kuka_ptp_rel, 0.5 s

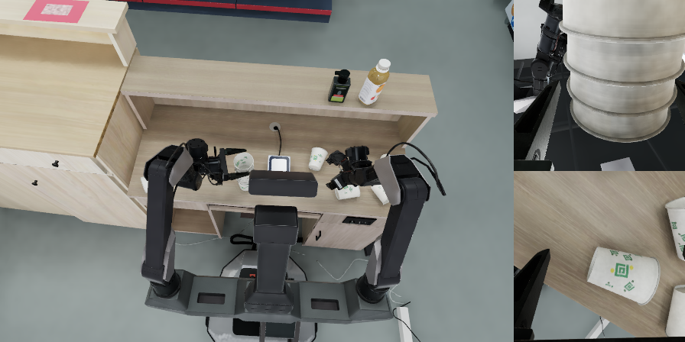R joints 10 105 -44 -13 1 -33, 373 -272 128, 44 13 -89, 58 -79 17, 106. L joints -12 121 -44 -70 -61 -158, 379 93 209, 21 -97 -13, 98 21 -3, 88. Camera -142 45 1158, 46 0 -89, 2 -100 1

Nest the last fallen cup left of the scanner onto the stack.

L: PTP_REL {A1 2.66, A2 -5.01, A3 1.65, A4 4.51, A5 -2.21, A6 1.10}
L: GRIP(90.3)
